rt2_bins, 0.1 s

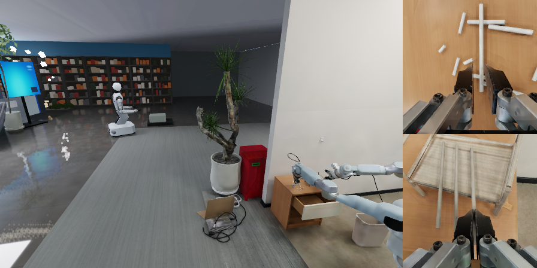R 709 -5 446, 61 5 -79, 8 -100 0, 3. L 801 217 401, 43 -33 -84, -86 12 -49, 12. Camera -629 1500 1481, 93 -20 -32, -22 -98 0

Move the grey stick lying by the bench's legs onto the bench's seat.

0 129 128 128 128 128 128 255 130 128 126 128 128 128 228
